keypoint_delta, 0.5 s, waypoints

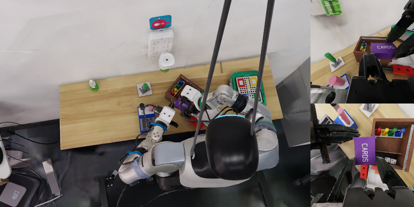R 133 1103 295, -47 88 9, 51 18 84, 42. L 71 1103 301, 43 29 85, 88 8 -47, 0. Camera 1220, 0 96 27, 100 0 0

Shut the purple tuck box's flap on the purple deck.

R546490484554523542514504469 L484487493507516488508517490
